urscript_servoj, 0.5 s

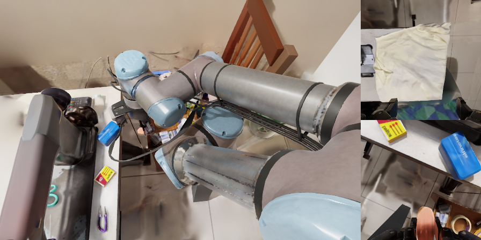R joints 35 -126 155 -120 -88 103, 229 -360 62, 3 1 -100, 39 -92 0, 28. L joints 71 -126 113 -102 -81 -15, 376 337 413, 46 1 -89, 2 100 3, 87. Camera 142 14 765, -4 -49 -87, -99 10 -1
servoj([0.6107, -2.1918, 2.7036, -2.0954, -1.5305, 1.7946]) # right
rq_move(173) # right
servoj([1.2384, -2.1920, 1.9648, -1.7821, -1.4058, -0.2569]) # left
rq_move(2) # left

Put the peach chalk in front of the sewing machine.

servoj([0.9086, -2.0211, 2.6032, -2.1685, -1.5324, 1.9694]) # right
rq_move(255) # right
